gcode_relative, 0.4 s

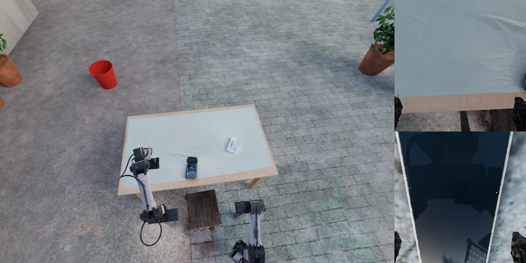R -275 -272 41, 2 0 -100, 74 67 2, 93. L 279 348 815, 46 -3 -89, -3 -100 2, 94. Camera -199 92 1910, 53 -5 -85, -10 -99 0

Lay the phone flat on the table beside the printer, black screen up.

T1 G91 G1 X-4.6 Y0.1 Z-18.4 A0.3 B0.2 C-0.3 S93.5
T2 G91 G1 X0.0 Y0.0 Z0.0 A0.0 B0.0 C0.0 S94.0
